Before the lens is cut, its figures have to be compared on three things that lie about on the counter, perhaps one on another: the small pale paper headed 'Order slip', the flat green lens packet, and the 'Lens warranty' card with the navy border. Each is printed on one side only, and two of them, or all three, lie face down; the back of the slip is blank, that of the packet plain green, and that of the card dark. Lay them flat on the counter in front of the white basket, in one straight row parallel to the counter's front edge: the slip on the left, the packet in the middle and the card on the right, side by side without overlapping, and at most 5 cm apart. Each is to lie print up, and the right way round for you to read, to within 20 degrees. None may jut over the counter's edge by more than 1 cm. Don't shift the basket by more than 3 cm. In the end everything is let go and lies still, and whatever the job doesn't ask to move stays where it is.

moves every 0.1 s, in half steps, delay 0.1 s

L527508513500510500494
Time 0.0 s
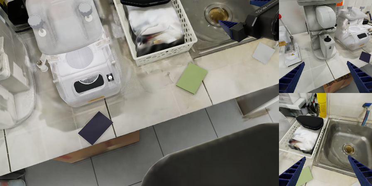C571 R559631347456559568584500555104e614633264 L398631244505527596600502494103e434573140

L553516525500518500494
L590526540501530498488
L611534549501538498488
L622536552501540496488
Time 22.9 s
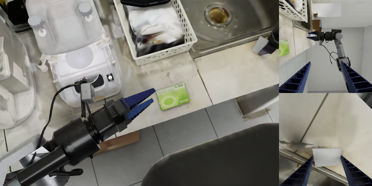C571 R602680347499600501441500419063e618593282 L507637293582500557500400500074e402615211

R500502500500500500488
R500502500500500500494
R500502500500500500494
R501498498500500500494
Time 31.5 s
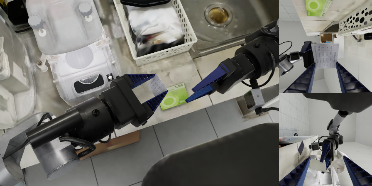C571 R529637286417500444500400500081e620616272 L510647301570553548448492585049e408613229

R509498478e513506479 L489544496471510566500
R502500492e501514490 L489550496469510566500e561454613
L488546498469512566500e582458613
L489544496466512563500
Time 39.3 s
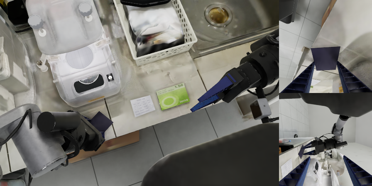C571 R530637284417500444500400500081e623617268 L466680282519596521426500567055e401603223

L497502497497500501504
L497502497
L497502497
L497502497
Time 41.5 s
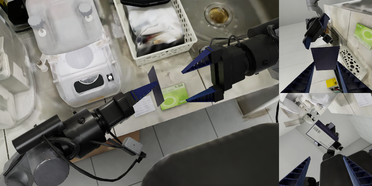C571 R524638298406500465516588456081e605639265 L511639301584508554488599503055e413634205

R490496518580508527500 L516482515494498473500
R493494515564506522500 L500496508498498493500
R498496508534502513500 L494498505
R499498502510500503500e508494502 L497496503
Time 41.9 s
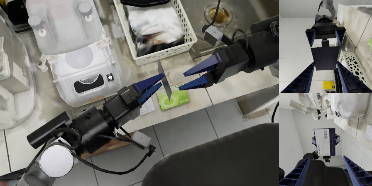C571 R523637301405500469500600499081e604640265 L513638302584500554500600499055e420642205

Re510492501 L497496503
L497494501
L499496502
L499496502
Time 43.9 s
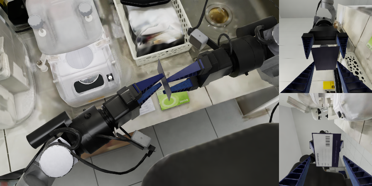C571 R513637297405500469500600500074e602641264 L513638302584501554499600499055e420641205

R500502500498500499488 L499494504
R500500500500500500488 L499494502
R500500500500500500488 L497494501
R500502500500500500488 L497494503
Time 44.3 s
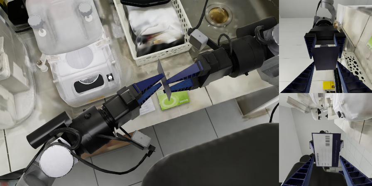C571 R513637297405500469500600500057e602641264 L513638302584501554500600499055e420641205

R500502500500500500488 L499494504
R499500502500500500488 L499496502
R499500502500500500494 L497496501
R500500500500500500494 L497494503
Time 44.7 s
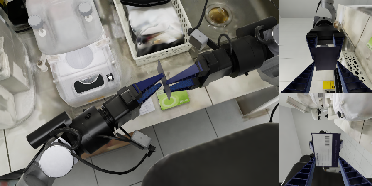C571 R513638297405500469500600500055e602641264 L513638302584501554500600499055e420641205

R500500500500500500494 L497494503
R499500502500500500504 L497494503
L499496502
L499496502
L497494503
L497494503
L497496501503498499518
L497496501503498499518
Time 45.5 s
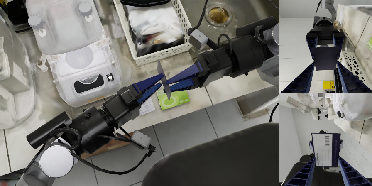C571 R513638298405500469500600500055e602641264 L513638302584500555500600500065e420641205

L499496502500498500513
L499494504
L499492502
L499494502
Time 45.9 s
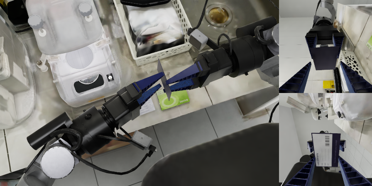C571 R513638298405500469500600500055e602641264 L513638302583501555499600499072e419641204

L497494501
L475494494
L450494487
R510510503491502482500 L438496483
R519520508482502465500 L439496479
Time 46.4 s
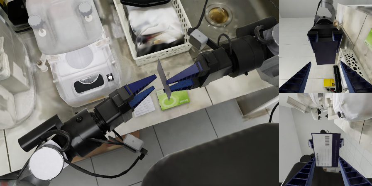C571 R513638298405503470505600496055e604639265 L505638299584501555499600500072e419641199

R532532512473506446500 L464496489
R538542514465512431500 L486496498
R543544515467518425500 L499494502
R543542515469522425500 L499494502
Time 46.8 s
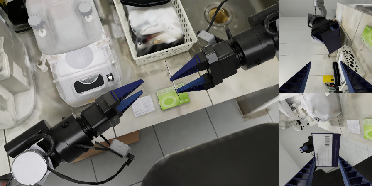C571 R522648302415545474552579466055e614626270 L501638298583501555499600499072e419641195

R543542515472530427500 L497494501
R543542515474534427500 L497494501
R544542514478540430500 L499494502
R543540515483544432500 L499494502
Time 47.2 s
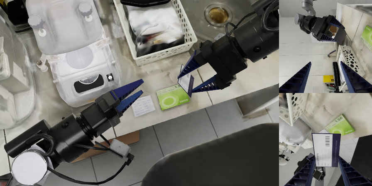C571 R530656306438576481569541440055e618613276 L501638298583501555499600500072e419641195

R540538512489548434500 L499496502
R537536509493550433500 L497496501
R531532508499552435500 L497494501
R527528508504554439500 L499494502
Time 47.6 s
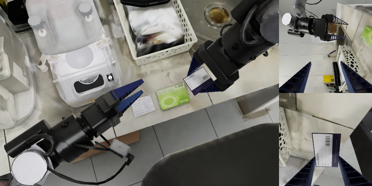C571 R539664309477597493549506413055e614604283 L501638298583501555499600500072e419641195

R531546509507540456500 L499494502
R536566511507524471500 L497496501
R530566505503512484500 L497496501
R513556498e504508495 L499494502
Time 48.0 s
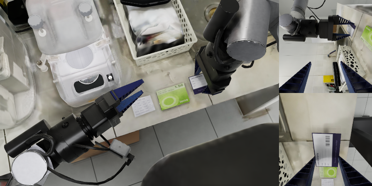C571 R545674312500600501530501405055e608605288 L501638298583501555499600500072e419641195

R505534497e505498497 L499494502
R507518498 L499496502
R502506501 L497496501
R503506499 L497496501
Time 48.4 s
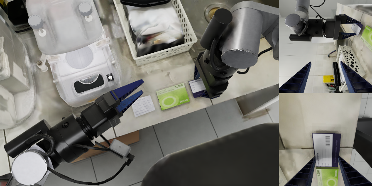C571 R545679312500600501530501405055e609606288 L501638298583501555499600500072e419641195

R503504499 L499494502
R503504499 L499496502
R503504499 L497496501
R503502499 L497496501
L497496501
L497496501
L499496502
L499496502
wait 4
R501502498500500500515
R500502500500500500515
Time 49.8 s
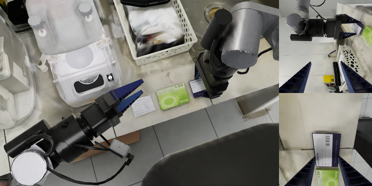C571 R545679312500600501530501405059e609606288 L501638298583501555499600500072e419641195

R500500500500500500510
hold
hold
hold
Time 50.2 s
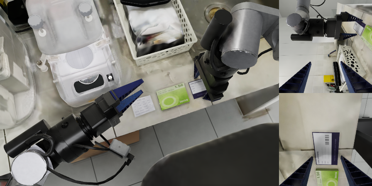C571 R545679311500600500530500404069e609605288 L501638298583501555499600500072e419641195

R498480499
R498460499
R497428503
R499408504
R498418506
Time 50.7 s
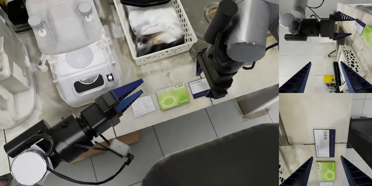C571 R546665311500600500530500404069e609600289 L501637298583501555499600500072e419641195

R497440503e500454506
R497470501e501466504
R499490504
hold
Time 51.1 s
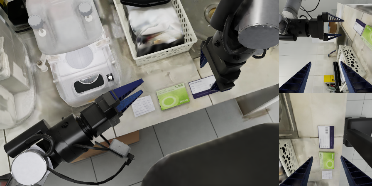C571 R545660311500600500530500405069e609594290 L501637298583501555499600500072e419641195

hold
hold
hold
hold
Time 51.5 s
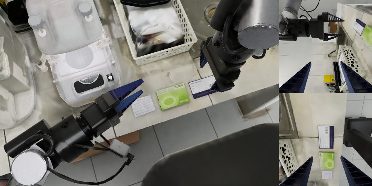C571 R545659312500600501530501405069e609594290 L501637298583501555499600500072e419641195

hold
hold
hold
hold
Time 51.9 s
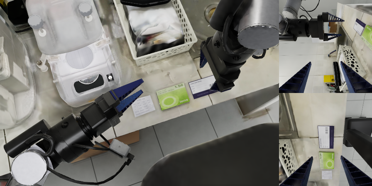C571 R545659312500600501530501405069e609594290 L501637298583501555499600500072e419641195

hold
hold
hold
hold
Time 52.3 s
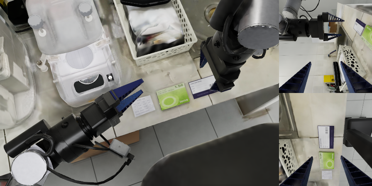C571 R545659312500600501530501405069e609594290 L501637298583501555499600500072e419641195

done
